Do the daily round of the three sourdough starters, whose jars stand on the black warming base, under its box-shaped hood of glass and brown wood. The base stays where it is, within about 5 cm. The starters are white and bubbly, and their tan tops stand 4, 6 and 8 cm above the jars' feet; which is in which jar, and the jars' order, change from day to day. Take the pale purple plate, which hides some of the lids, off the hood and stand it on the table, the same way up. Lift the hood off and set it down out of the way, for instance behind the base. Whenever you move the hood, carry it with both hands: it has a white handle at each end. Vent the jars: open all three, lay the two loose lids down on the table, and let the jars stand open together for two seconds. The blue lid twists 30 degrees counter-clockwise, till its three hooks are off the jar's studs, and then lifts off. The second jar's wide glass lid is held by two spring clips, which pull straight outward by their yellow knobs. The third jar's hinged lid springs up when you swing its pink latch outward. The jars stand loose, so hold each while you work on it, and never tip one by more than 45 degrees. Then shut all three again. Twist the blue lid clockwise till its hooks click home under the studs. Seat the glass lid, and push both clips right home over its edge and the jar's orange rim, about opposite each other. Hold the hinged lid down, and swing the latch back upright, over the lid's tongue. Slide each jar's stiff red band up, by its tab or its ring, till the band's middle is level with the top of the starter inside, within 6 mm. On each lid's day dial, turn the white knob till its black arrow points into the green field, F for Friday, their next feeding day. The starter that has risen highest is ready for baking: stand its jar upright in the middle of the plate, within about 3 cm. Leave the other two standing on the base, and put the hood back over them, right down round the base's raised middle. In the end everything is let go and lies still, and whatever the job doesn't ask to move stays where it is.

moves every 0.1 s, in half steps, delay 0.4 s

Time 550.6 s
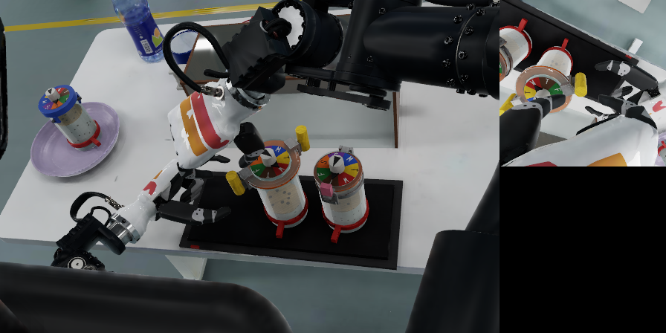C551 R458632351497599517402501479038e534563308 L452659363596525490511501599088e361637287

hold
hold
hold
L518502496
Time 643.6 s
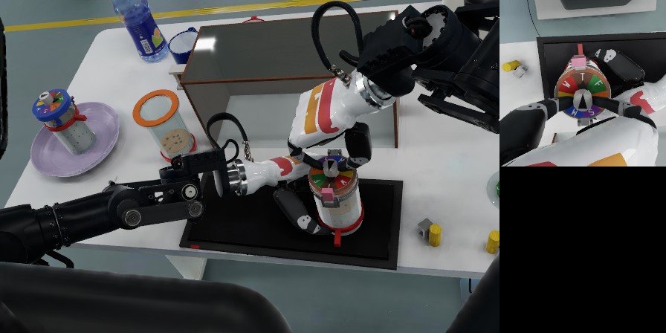C551 R492644354498600493404500527019e548564298 L491673356554565446571500570071e389622328

R504498499502560500490
R504498499500560500490
R504498499500558500490 Le502490508
R502500500502558498490 Le502490508
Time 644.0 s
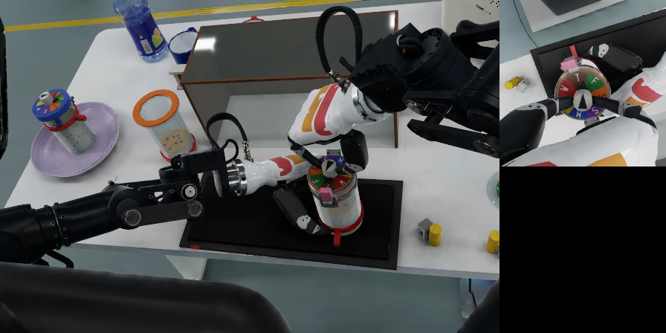C551 R492645354496600494419500559019e551563295 L491673356554565446571500570071e389622328

R500500500502544498490
R500500500500530500490e490508512
R500500502500516502490
R500502502
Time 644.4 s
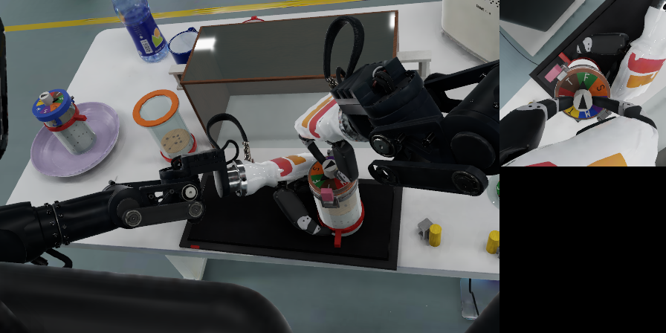C551 R492644354494600496453500588019e552563294 L491673356554564446571500570071e390621329

hold
Re495492503
Re495492503
hold
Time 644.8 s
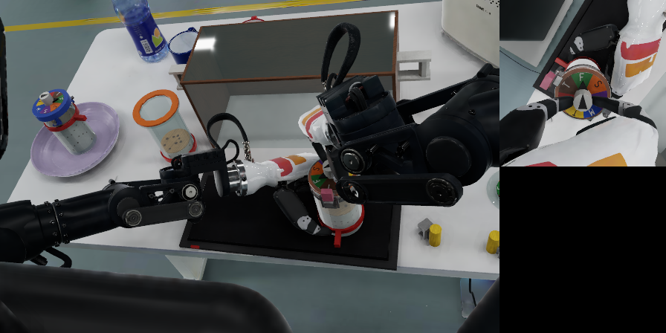C551 R492644354493600497465500594019e550564295 L491673356554564446571500570071e390621329

hold
hold
hold
hold
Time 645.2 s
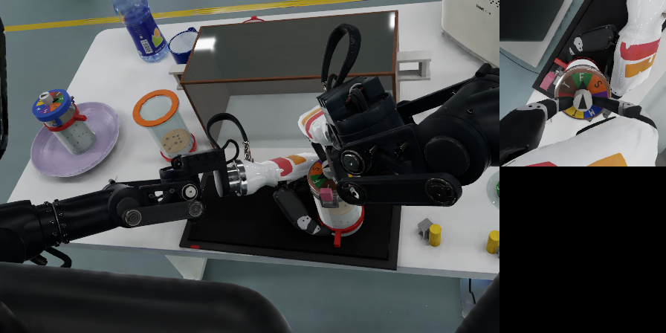C551 R492645354493600498465500594019e550563296 L491673356554564445571500570071e389621329

R502504502 L500490498
R502508502 L500478498
R504508501 L502468500492500493490
R508506500e489486504 L506460499488500484490
R508506500e487480505 L510454500480500472490
R506506499 L505470497469502468490
R508506498 L505478497464500465490
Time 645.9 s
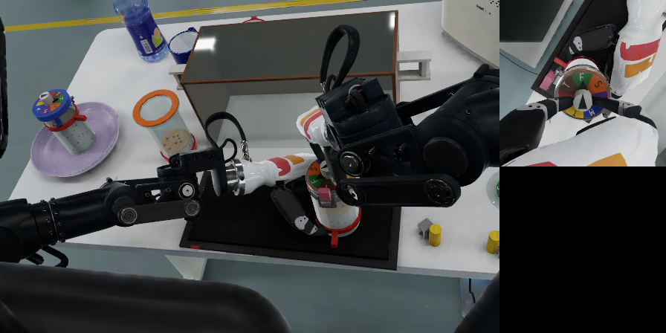C551 R491645354492600498464499593019e549563296 L489672356552564444571503570071e388621329

R508506498 L507480494463500463490
R507506496e489484504 L507484494471500469490
R508506498e485482505 L507488494479500480490
R506506499 L507490494489500488490
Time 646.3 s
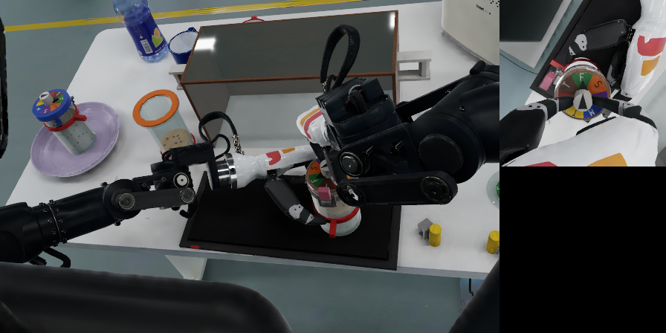C551 R492645354493600498464499593019e548560297 L490665356564539434571501570071e390622328

R505506497 L507492494497500495490
R505506497 L507494494
R505506497 L507494494
R505506497 L507492494
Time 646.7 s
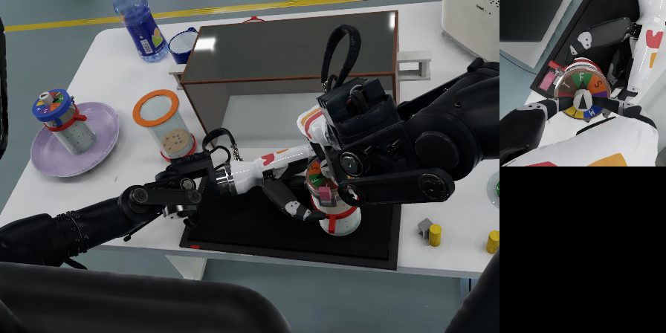C551 R492645354493600499464499593019e546558297 L490663356569519430571501570071e395625325

R505506497 L507492494
R505506497 L507494494
R505506497 L505494495
R505506497 L502498498500502498530
R505506497 L498504500500500500530
R505506497 L500504500500500502518
R505506497e492492502 L500504502500498502505
R505504497e490488502 L487500515
